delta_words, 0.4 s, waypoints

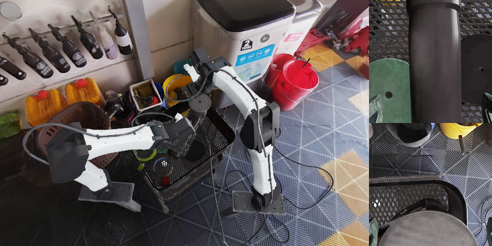R 67 710 539, -18 94 28, 84 0 54, 98. L -13 776 337, 20 90 38, 87 1 -48, 86. Camera 861, 2 88 48, 100 -2 0

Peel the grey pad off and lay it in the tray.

R right 1 down 15 near 9 tipaway 3 tipleft 1 L right 2 down 39 near 1 tipaway 0 close 1
